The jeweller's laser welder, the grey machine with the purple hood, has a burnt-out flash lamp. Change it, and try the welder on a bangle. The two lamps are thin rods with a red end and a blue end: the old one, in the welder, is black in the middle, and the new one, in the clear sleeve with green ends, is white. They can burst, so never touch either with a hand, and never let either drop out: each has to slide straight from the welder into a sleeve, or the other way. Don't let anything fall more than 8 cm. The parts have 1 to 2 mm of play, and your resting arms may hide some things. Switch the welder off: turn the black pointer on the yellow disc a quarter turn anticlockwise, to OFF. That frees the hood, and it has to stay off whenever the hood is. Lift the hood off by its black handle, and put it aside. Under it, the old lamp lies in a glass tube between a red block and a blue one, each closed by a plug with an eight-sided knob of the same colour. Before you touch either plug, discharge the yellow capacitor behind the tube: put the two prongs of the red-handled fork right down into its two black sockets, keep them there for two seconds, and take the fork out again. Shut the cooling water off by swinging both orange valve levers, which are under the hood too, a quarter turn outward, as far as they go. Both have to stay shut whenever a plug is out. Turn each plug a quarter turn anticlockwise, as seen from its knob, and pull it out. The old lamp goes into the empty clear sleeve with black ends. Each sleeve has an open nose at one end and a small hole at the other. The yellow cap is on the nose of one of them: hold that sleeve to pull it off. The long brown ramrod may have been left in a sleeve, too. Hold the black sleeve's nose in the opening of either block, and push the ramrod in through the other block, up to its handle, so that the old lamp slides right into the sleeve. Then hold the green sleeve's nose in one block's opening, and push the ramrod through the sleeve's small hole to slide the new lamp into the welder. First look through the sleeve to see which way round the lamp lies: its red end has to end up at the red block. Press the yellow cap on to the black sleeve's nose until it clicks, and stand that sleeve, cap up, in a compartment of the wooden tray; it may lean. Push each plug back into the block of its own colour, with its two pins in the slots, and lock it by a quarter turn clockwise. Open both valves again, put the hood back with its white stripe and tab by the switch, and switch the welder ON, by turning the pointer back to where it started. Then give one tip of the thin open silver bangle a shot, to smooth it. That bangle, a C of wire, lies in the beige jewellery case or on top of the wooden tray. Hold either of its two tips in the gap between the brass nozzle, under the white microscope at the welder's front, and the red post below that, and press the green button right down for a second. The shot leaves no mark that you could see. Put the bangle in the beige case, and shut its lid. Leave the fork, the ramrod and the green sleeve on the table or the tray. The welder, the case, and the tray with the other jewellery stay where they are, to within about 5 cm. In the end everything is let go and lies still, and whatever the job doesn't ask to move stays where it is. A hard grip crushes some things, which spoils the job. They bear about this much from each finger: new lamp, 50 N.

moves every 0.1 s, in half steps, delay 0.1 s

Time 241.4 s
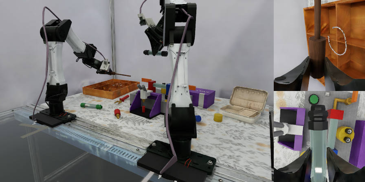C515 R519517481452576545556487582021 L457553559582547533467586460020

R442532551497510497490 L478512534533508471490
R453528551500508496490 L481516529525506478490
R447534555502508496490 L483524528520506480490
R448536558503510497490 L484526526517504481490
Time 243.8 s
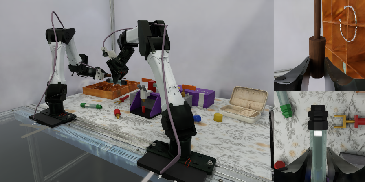C515 R469555494447578533553500585021 L449559567588524540483597480020

R453588536504510495490
R464578532502510495490
R461584528502508495490
R463580527502508496490
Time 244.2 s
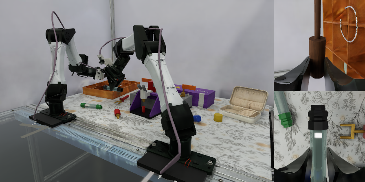C515 R463566495447579531553502585021 L449559567589523540484597481020

R465578533503508497490
R471572531504510495490
R477566527506508496490
R484554526508508497490
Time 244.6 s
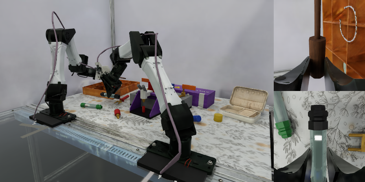C515 R459575496447580529552504585021 L449559567589523540484597480020

R487544525510508498490
R490544526508510497490
R491544525508508497490
R492540523506508496490
